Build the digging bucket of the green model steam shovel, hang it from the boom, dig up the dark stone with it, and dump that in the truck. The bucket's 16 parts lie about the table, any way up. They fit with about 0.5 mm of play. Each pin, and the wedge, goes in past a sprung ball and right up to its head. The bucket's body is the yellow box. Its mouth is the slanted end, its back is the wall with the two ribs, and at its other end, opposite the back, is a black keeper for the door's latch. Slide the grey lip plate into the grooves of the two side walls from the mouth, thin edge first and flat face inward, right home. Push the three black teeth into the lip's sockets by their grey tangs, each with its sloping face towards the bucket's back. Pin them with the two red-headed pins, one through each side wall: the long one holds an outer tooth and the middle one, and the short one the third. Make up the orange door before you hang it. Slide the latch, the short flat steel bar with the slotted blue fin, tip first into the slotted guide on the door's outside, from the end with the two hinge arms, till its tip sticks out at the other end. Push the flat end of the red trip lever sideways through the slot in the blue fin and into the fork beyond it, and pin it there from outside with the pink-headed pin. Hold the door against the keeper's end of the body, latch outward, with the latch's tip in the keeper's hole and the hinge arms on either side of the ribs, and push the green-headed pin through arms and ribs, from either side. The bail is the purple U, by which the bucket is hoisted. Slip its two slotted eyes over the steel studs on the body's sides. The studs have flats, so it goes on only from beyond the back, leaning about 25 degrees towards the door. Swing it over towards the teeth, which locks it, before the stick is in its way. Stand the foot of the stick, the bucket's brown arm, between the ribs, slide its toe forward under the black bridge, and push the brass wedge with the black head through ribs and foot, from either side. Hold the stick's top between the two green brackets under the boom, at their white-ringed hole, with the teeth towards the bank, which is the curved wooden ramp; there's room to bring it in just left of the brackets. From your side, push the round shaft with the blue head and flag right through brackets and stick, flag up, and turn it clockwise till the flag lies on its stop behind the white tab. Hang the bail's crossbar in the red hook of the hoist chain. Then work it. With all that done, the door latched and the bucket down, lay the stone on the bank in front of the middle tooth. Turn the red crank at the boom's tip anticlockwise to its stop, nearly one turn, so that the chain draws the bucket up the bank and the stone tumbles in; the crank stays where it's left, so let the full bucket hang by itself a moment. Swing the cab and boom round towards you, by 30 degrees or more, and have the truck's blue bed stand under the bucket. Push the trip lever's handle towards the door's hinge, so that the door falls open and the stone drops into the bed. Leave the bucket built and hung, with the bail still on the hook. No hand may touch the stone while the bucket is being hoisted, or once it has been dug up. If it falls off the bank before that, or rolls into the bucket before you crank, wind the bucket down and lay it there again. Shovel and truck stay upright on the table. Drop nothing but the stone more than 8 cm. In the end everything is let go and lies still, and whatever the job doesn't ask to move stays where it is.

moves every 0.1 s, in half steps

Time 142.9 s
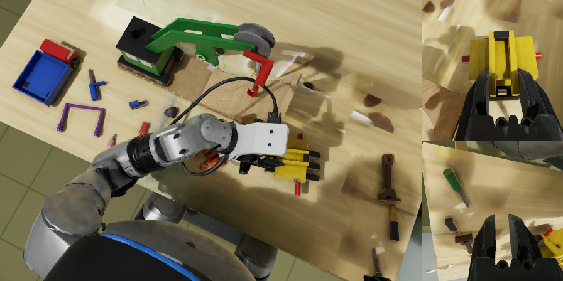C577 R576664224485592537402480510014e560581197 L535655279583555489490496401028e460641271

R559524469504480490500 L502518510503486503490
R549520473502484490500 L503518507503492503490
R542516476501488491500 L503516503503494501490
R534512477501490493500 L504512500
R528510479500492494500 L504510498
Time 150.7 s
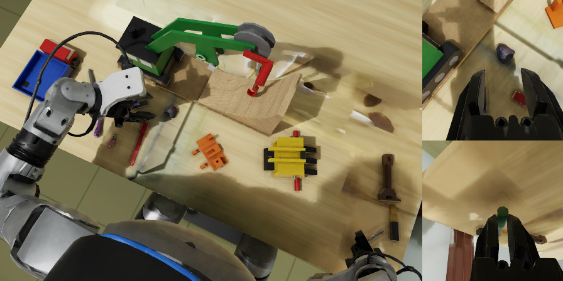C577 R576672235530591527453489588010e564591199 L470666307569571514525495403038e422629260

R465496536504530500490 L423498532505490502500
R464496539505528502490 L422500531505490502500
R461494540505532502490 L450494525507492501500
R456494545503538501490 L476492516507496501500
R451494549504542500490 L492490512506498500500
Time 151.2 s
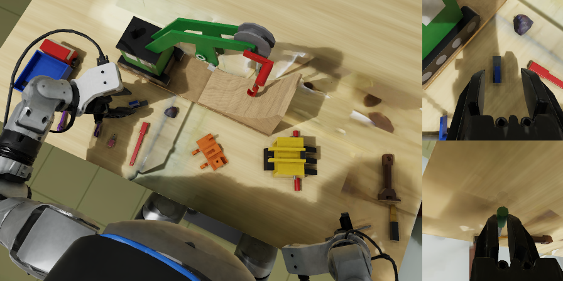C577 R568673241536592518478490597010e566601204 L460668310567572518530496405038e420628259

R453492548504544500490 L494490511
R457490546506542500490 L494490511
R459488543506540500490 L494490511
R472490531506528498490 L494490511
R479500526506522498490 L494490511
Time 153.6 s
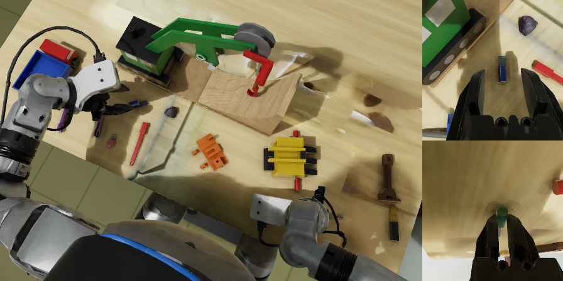C577 R557678250541591504515489598010e561619222 L459666312567572520530498405038e420627259

R498498505
R500498504
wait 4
R492480501500500500523
R486462497500500500523
R480446498498500510518
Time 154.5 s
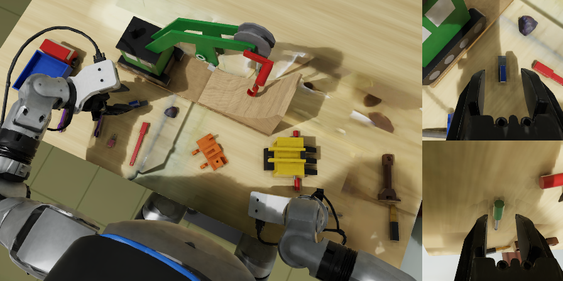C577 R556674251540591506514487598030e562617224 L459666312567572520530498405038e420627259

R480440498494502518500
R483442505492502532500e522448486
R482448514492500542500e520448474
R482452518490500550500
R479450526491498551500
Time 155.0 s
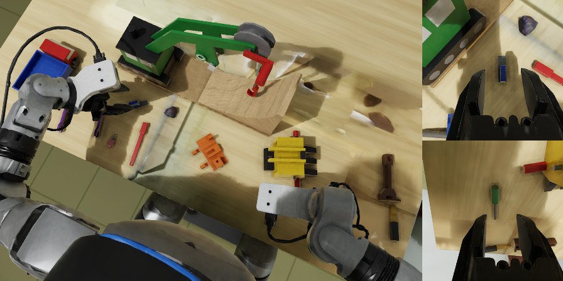C577 R553663253517598500518497598032e566607220 L459666312567572520530498405038e420627259

R481448527493498551500
R485446526493500551500
R481446523493502551500e506462498
R481444523495504550500e503462503
R469448515495508550500
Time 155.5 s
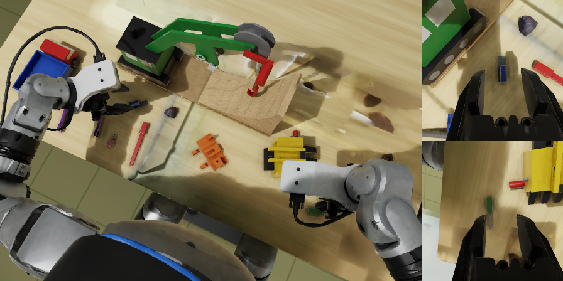C577 R549653257483598495517508598032e567601218 L459666312567572520530498405038e420627259

R458456509496510552500
R441462503501516545500
R426470494504522542500
R440480492505520528500e500486480
R440490491508522520500e500488480
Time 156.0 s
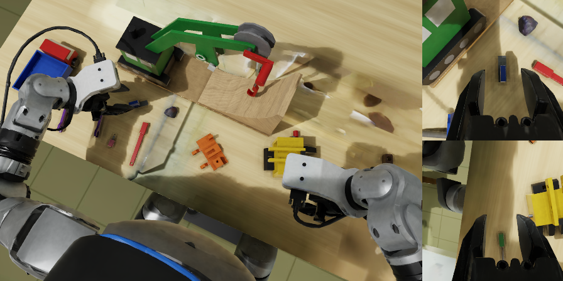C577 R537648257456590500526513596032e567601216 L459666312567572520530498405038e420627259

R431502485509524516500
R425506482507524517500
R430510494513530516500
R433518506516534517500
R437528520521538519500
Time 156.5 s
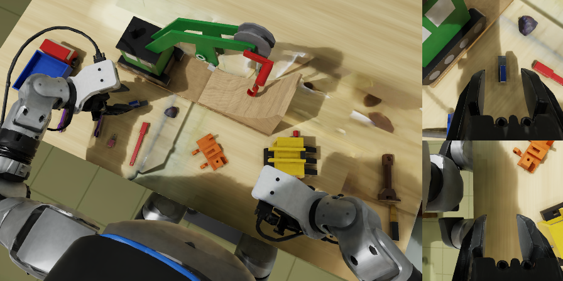C577 R521652255448583518545508589032e566606212 L459666312567572520530498405038e420627259

R448530531523538519500
R461534540523538519500
R467536546525536518500
R473540550527536517500
R478544550526536515500
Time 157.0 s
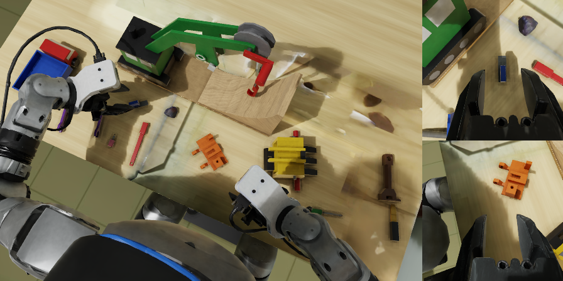C577 R511661264446570547567502574032e561621208 L459666312567572520530498405038e420627259

R487526536516522508500
R487524531515520509500
R487524527515518509500
R479526528516520513500
R490518517509512507500
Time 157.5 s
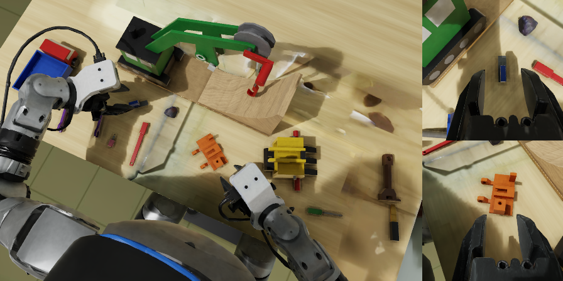C577 R508667272450560563578499562032e554629205 L459666312567572520530498405038e420627259

R488514514507510506500
R490512513507510506500
R486512512508510508500
R489512509507508506500
R489510509505508507500
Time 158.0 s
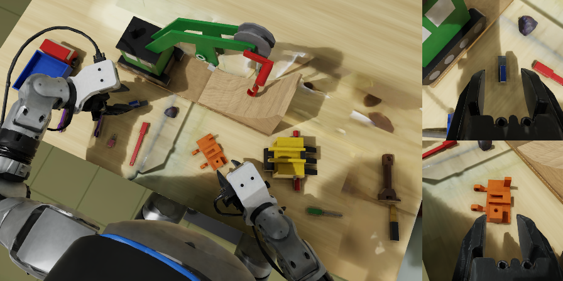C577 R506670275454555570583499556032e550633205 L459666312567572520530498405038e420627259

R486510508505508507500
R486510508505508507500
R489508505504504505500
R492504501
R492500497
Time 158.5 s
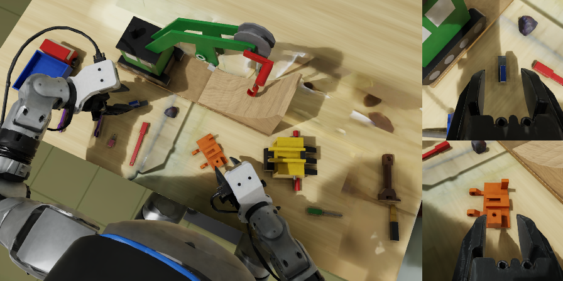C577 R506672277457552574586498552032e548635205 L459666312567572520530498405038e420627259

R490498498
R490498496
R490498496
R492498497
R492498497
R492498497
R492498497
R491498495
R492498497
R492498497
R493498499
R495496498
R495496498
R495498498
R497498497
R496498500
R495498498
R497500497
R497498497
R497498499
R497500499
R497498499
R497500499
R492508501 L502512499500502500484
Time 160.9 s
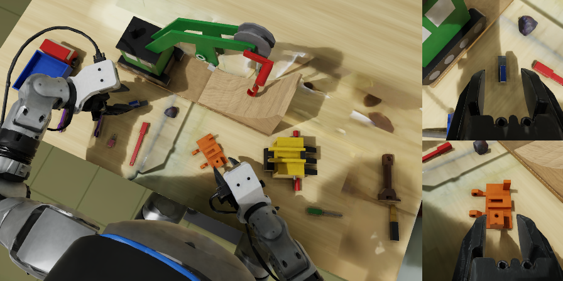C577 R505672277456551574586499552032e547635205 L459666312567572520530498405035e420627259

R487518505 L506524500501504502484
R489518505 L504524500501504502491
R493516503 L504524500
R494514502 L504522500
R493514503 L504522500
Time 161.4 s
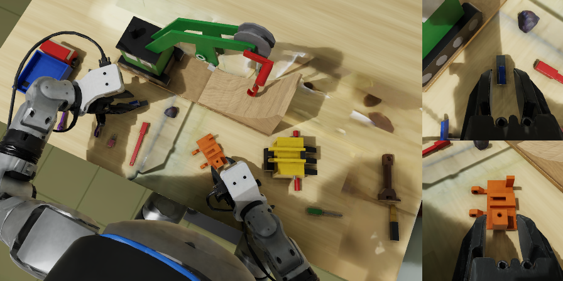C577 R504675278456551574586499551032e546637206 L460671311567572518529498404023e421629259

R494510502 L503514501
R494510502 L503514501
R494510502 L504516500
R494512502 L505518502
R492510501 L504516500
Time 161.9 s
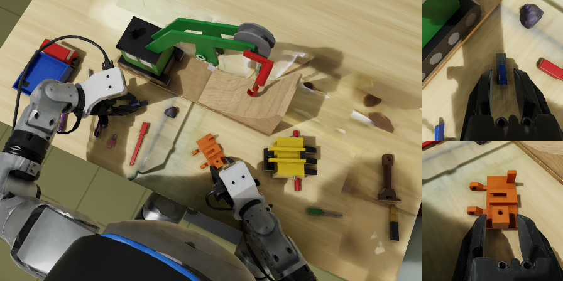C577 R503678279456552574586499551032e545637206 L460674311567572519529498404023e422630260

R494506500 L503510501
R494502500 L503506501
R496498500 L503504501
R496498500
R496498500
R496498500
R496498500
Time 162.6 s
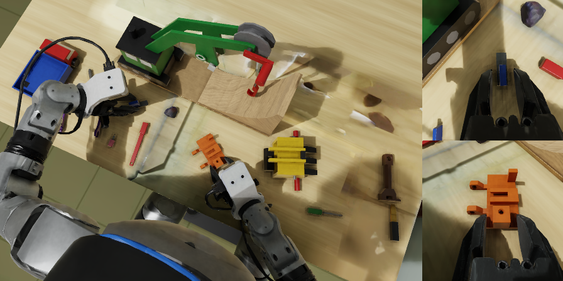C577 R503679279456551574586499552032e544638207 L460675311567572519529498404023e423631260

R496498500
hold
hold
hold
R498500501500500500475 L500498500500500500477
R500500500500500500475 L500498500500500500477
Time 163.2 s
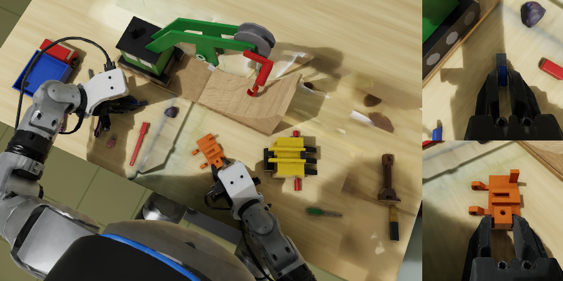C577 R503679279456551573585499552019e544638207 L460675312567572519528498404008e423631260

R500500500499500498486 L500500500500500500490
R500500500499500498492 L500500500500500500495
R500500500500500500492 L500500500500500500495
R500500500500500500492 L500500500500500500495
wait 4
R501476502 L502470495497496499495
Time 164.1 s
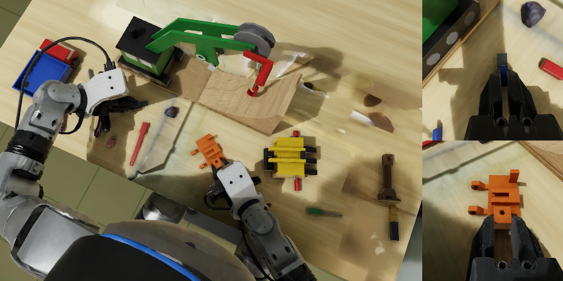C577 R502678278455552573585499553017e544638208 L460675311566572519529498404006e423630259

R500450504 L504440488495494498495
R491426521495500498490 L515422463488482492495
R481420536490500496490 L524422444484472487495
R471450551484500492490 L529430436479468485495
R465482556479500491490 L529432440481470486495
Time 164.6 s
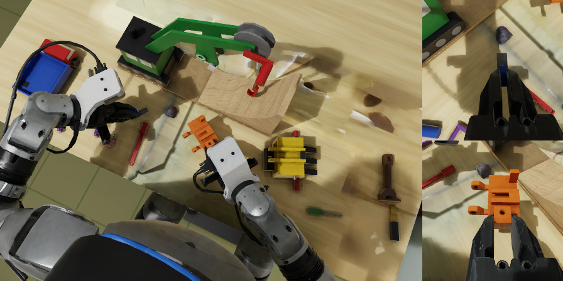C577 R498664287456555571584498554017e545638218 L463661302567571522544486411006e418628252

R474506548481500491490 L521448452485476489495
R483516546480502489490 L530480468489484494495
R484514546483502490490 L537506485490488496495
R480508545484502492490 L540520487490492498495
R488510538486502493490 L535524485491494499495
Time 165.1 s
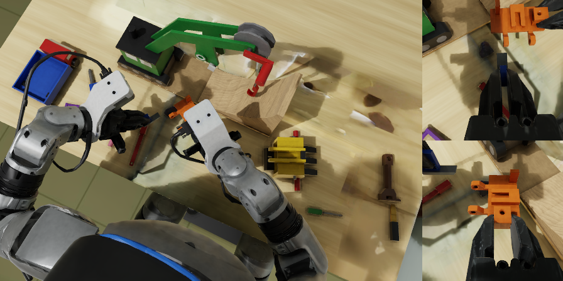C577 R492665297459566564583498555017e537637234 L470658298568569526553478418006e421632250

R497510523490502496490 L521518487494498500495
R503506512495502498490 L519512494
R503502503 L518508501
R499498503 L519506505
R499496503 L516510502
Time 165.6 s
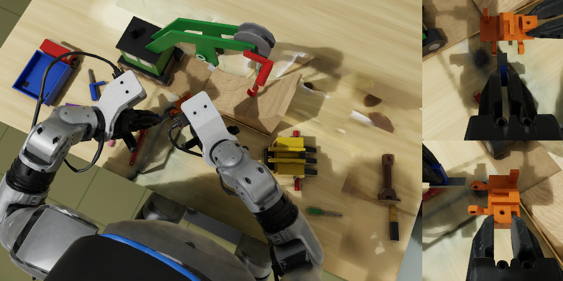C577 R492666298461569562584498554017e536636237 L475660299568569526554478419006e424634253

R500496504 L515510500
R500496504 L515508500
R500496504 L513508501
R500496504 L511508500
R500496504 L506508498
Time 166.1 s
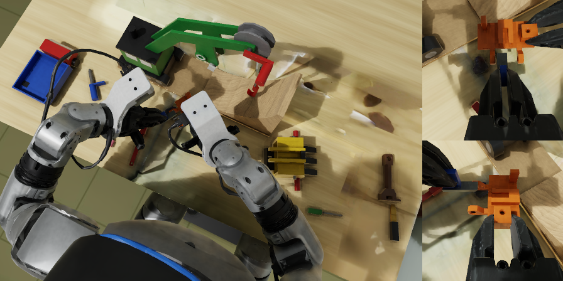C577 R492666299461569562584498554017e536636237 L478660300568569525554477419006e426636255

R499496503 L503506497
L500504496
L500502496
L500502496
L500502496
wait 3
L507506497
L514508498499502498495
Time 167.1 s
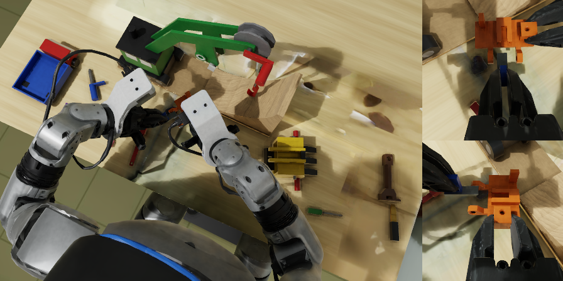C577 R492666299461568562584499554017e535636237 L478661299568569524553476419006e426636255

L516510498
L514508503
L513506505
L514502507
L512502508
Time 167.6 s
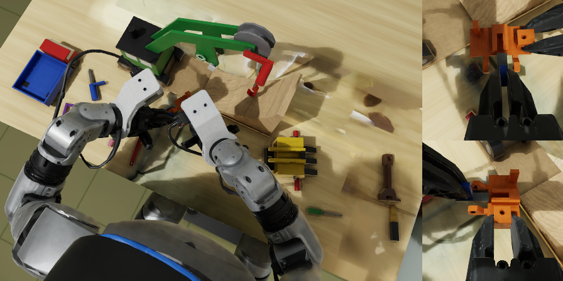C577 R492666299461568562584499554017e535636237 L482662300569568524553476418006e428637257

L509502505
L503504503
hold
hold
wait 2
L506500504
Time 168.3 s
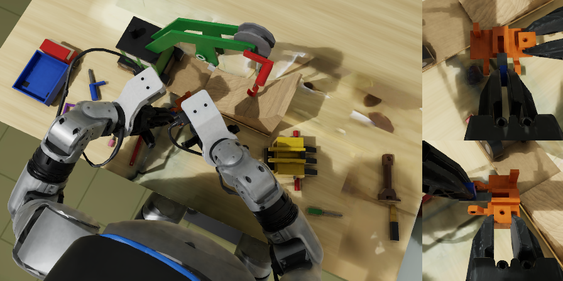C577 R492666299461568562584499554017e536636237 L482662301568569524553476419006e429638258

L509500507498502501495
L510500504
L510500504
L510500504
L510500504
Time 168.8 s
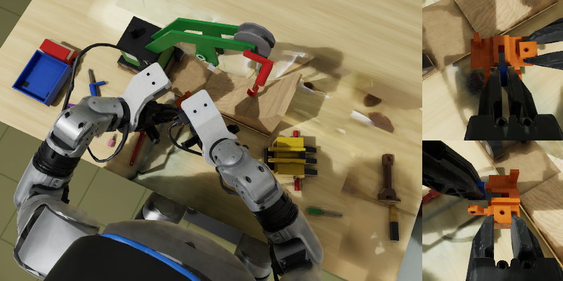C577 R492666299461568562584499554017e536636237 L485662302568569523552476418006e431638260

L510502504
L513500505
L510500504
L510500504
L513500505
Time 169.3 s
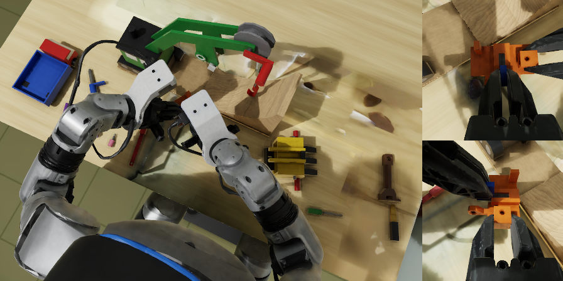C577 R492666299461568562584499554017e536636237 L487662304568569523552476418006e433638262

L513500505
L513500505e500494511
L513500505e500494511
L512500504
L512500504
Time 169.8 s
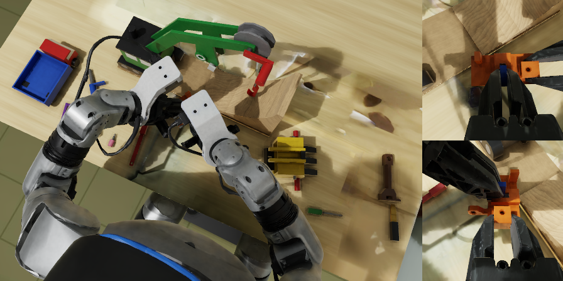C577 R492666299461568562584499554017e536636237 L489662305568570523552476418006e434638265

L513498505501502497495
L510498504
L508500503
L504498500
L504498500
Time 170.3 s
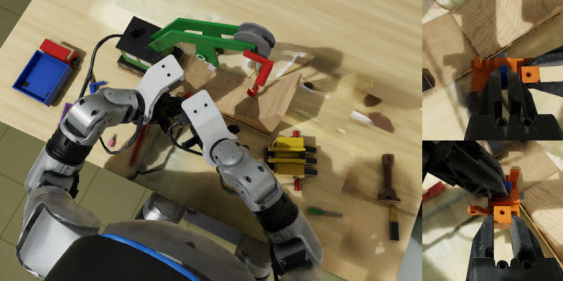C577 R492666299462569562584498554017e536636237 L490662306569569523552476418006e434638266

L503498501
L503496501
L503496501
L503496501
L503496501
L503496501
hold
L488486496500500500514
L475474491500500500511
L463464483503508501508
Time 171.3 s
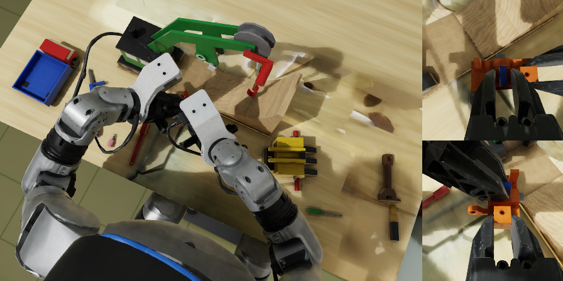C577 R491665299460567562584500555017e536636237 L488660306569569523551476418016e433636266

R509506501 L458464477503514503500
R534490492504502500490 L467472477506522504500
R557472485511504506490 L483478479508528503500
R562460483517504510490 L489486483508528503500
R558450484521502513490 L489490483508528503500
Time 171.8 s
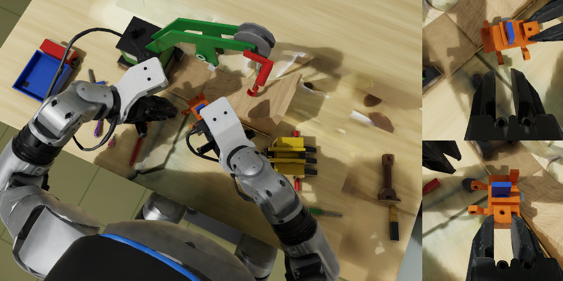C577 R499661296459563566584499553017e542636231 L483654301570570514536482409016e425629266

R560448483521500513490 L487492484509528505500
R561450485520502511490 L486492486507526506500
R559450486520502511490 L486492486507526506500
R563448485521502513490 L484494487507526506500
R566452486520502511490 L484494487509526505500
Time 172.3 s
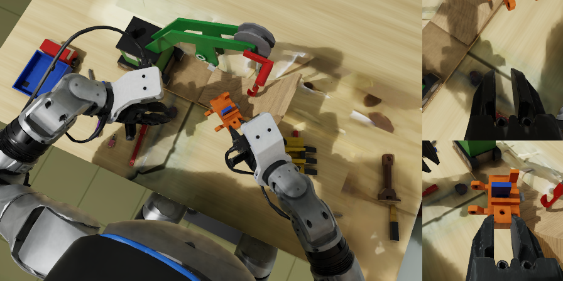C577 R512652292454549574585499553017e551633220 L481652298569572503516488402016e421622266

R541464494514502507490 L483492485511530506500
R520480500508502503490 L480490484511534506500
R510494502 L478488483512538508500
R509500501 L478488483512540508500
R511502500 L478490483515540509500
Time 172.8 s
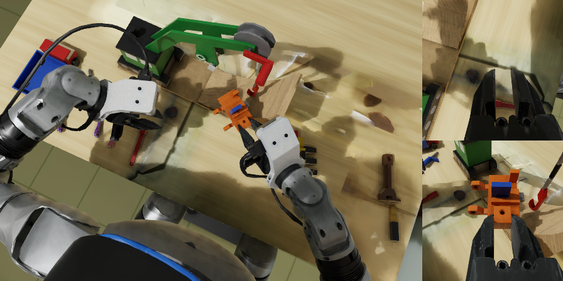C577 R514648292452544576584499554017e553632217 L477649294565575490488497401016e418616266

R511502500 L478492483515540509500
R511502500 L479494487513540510500
R511504500 L478496490512540508500
R511504500 L480500493512540508500
R511504500 L480502493512540508500e500474511
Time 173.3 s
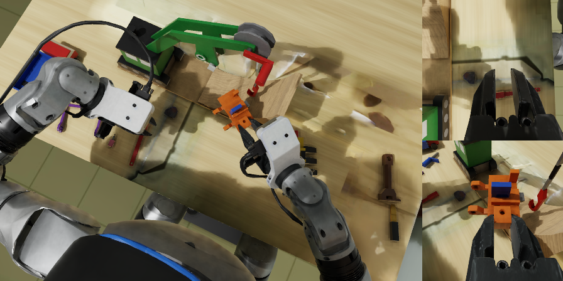C577 R514648292452544576584499554017e553632217 L474648290556580478457505410016e418613268

R511504500 L481504497515540509500e504472514
R511504500 L479508496513540510500
R511504500 L483510496512540508500
R509504501 L480512500512540508500
R506504500 L484516502510540509500e512494519
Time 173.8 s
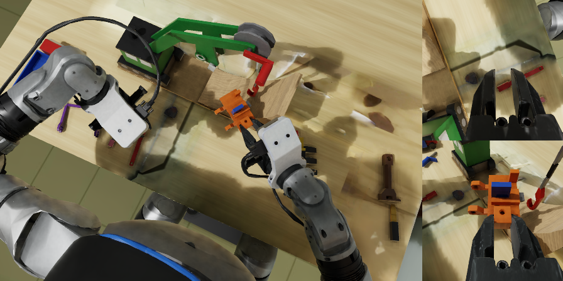C577 R515648292453544576585499553017e553631216 L472648290542586471430510429016e420611271

R504504500 L483520505510540509500e513492521
R504502500 L481524506511540511500
R504502500 L482528503509540511500
R504502500 L485528511511540511500
R503502501 L484528513513538510500e519504520
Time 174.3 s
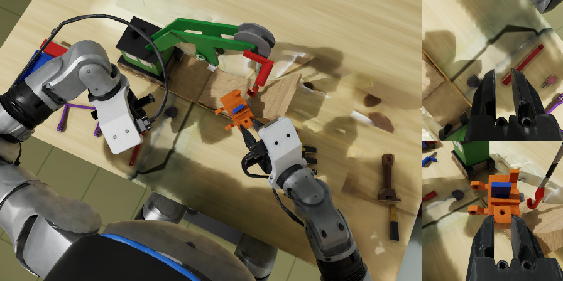C577 R515648292453544576585499553017e553631216 L470653291527591467411511457016e424612276

R503502501 L483530516513538510500e519500520
R503502501 L483532516513540510500
R502502499 L486534514510540509500
L485532515510540509500
L485532517513540510500
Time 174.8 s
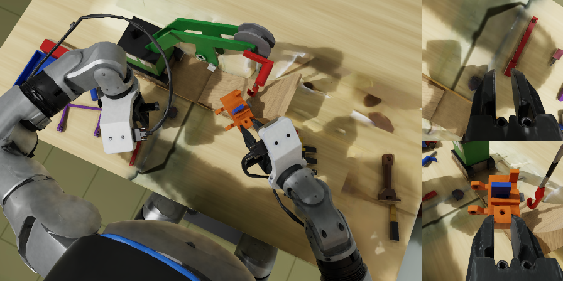C577 R515648292453544576585499553017e553631216 L468659294512595471401508488016e429614280

L487532516513540510500
L489522511507524506500
L489518511507522506500
L491516510506520504500e512486512
L495518513509524505500e512484514
